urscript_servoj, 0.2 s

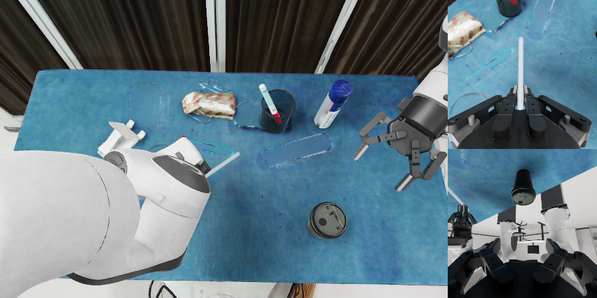R joints -35 29 24 -95 13 67 -19, 441 -274 254, -71 49 -51, -57 -82 0, 85. L joints 4 13 -29 -145 -92 176 70, 446 88 70, 29 -32 -90, -74 -68 0, 10. Camera 210 2 845, 38 4 -92, 11 -99 0
servoj([-0.6159, 0.5098, 0.4265, -1.6560, 0.2223, 1.1768, -0.3283]) # right
rq_move(1) # right
servoj([0.0670, 0.2231, -0.5117, -2.5337, -1.6085, 3.0702, 1.2268]) # left
rq_move(224) # left

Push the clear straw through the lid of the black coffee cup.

servoj([-0.6191, 0.5071, 0.4268, -1.6599, 0.2209, 1.1783, -0.3289]) # right
servoj([0.0682, 0.2066, -0.5124, -2.5496, -1.5693, 3.0619, 1.1825]) # left
rq_move(255) # left
